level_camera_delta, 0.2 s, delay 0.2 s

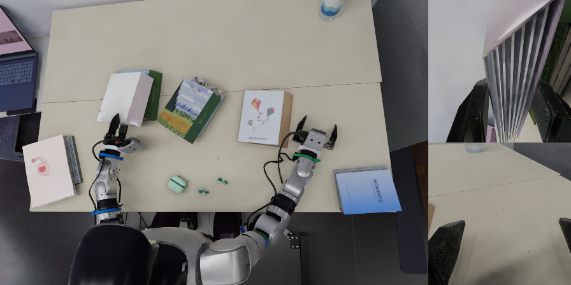R 200 835 216, 39 21 90, 92 -5 -38, 82. L -425 793 244, 12 12 98, 16 98 -14, 32. Camera 870, -15 97 19, 99 15 0

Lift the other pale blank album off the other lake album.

R500500500500500500501 L498489501505500499468
